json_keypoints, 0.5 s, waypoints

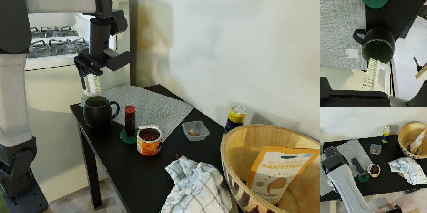R 300 174 225, 0 26 -97, -96 -28 -8, 53. Camera 1 -464 503, 62 59 -52, 71 -70 6
{"arm": {"points": [299.6, 143.2, 340.4, 335.1, 184.6, 227.4, 264.7, 164.2, 221.7]}}

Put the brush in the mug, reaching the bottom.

{"arm": {"points": [299.6, 142.9, 323.5, 318.9, 179.4, 209.7, 287.3, 170.7, 206.3]}}
